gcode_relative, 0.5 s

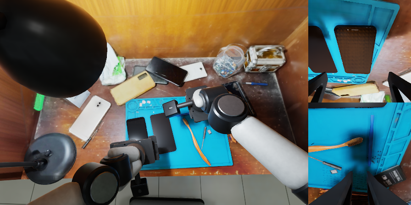R 556 -59 83, 1 -3 -100, 98 21 1, 19. L 441 132 83, 33 5 -94, -19 98 -1, 80. Camera 373 69 635, 37 2 -93, 2 -100 -1

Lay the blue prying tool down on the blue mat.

T1 G91 G1 X-0.4 Y-1.8 Z1.2 A-0.1 B0.1 C0.0 S20.3
T2 G91 G1 X-2.0 Y-1.4 Z0.1 A0.0 B0.2 C0.0 S80.7
